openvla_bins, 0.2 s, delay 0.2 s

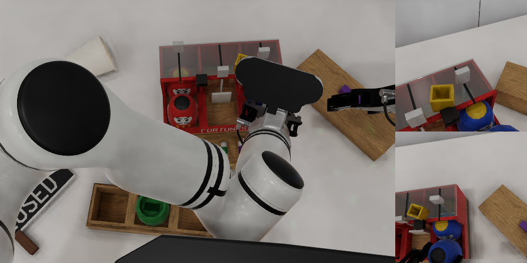R 224 -36 631, -26 6 96, 96 5 26, 59. L 119 -34 716, 19 -28 94, 94 33 -9, 52. Camera 764, 0 -36 -93

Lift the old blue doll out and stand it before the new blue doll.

128 128 128 128 128 128 232 128 127 128 128 128 128 43
